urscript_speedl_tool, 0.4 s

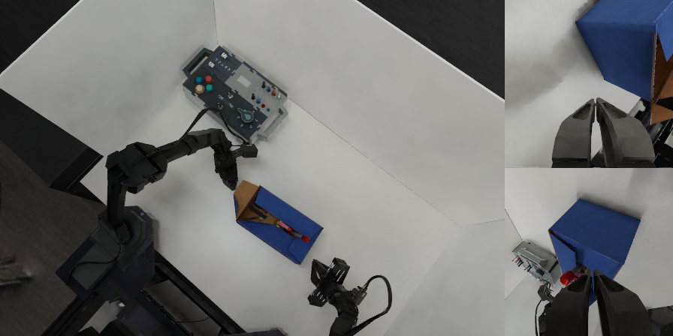R 194 1100 -41, -23 77 59, -45 46 -77, 0. L -60 1182 201, 22 76 -61, 28 -65 -71, 0. Camera 1269, 1 98 22, 100 -1 0

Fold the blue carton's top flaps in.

speedl(in_tool([0.000, 0.000, 0.000, 0.00, 0.00, 0.00]), a=5) # right
rq_move(255) # right
speedl(in_tool([0.000, 0.000, 0.002, 0.00, 0.00, 0.00]), a=5) # left
rq_move(255) # left
